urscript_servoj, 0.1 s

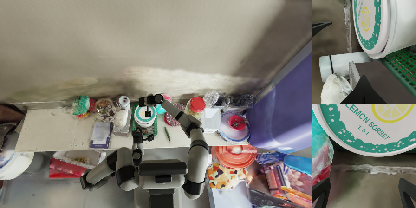R joints -41 8 -45 -84 -77 -42 -77, 535 60 183, 40 -1 -92, -2 100 -2, 79. L joints 13 63 -58 -145 -70 63 1, 349 133 156, 94 0 -34, -34 0 -94, 0. Camera -90 35 1350, 46 -3 -89, -4 -100 1
servoj([-0.7137, 0.1316, -0.7787, -1.4665, -1.3403, -0.7392, -1.3514]) # right
rq_move(31) # right
servoj([0.2234, 1.1055, -1.0068, -2.5232, -1.2219, 1.0982, 0.0214]) # left
rq_move(255) # left

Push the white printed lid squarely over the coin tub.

servoj([-0.7045, 0.0952, -0.7762, -1.4280, -1.3702, -0.7176, -1.3327]) # right
rq_move(27) # right
servoj([0.2215, 1.1055, -1.0078, -2.5230, -1.2205, 1.0986, 0.0230]) # left
